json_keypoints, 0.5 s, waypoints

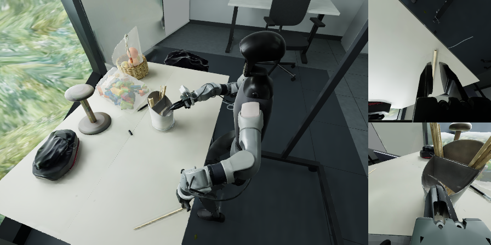R 346 1 118, 76 60 -23, 62 -78 0, 0. L 158 398 33, 10 13 -99, -65 76 4, 14. Camera 77 655 757, 21 -66 -72, -95 -30 0
{"right": {"points": [254.9, -71.5, 145.8, 340.2, 8.8, 117.9, 352.6, -6.9, 117.9]}, "left": {"points": [146.9, 382.7, 151.9, 147.3, 410.7, 34.0, 169.2, 385.3, 32.8]}}

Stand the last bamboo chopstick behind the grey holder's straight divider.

{"right": {"points": [254.6, -72.8, 142.0, 339.4, 6.9, 111.2, 351.8, -8.9, 111.1]}, "left": {"points": [145.9, 381.9, 129.8, 150.0, 405.0, 11.7, 163.1, 389.9, 10.9]}}
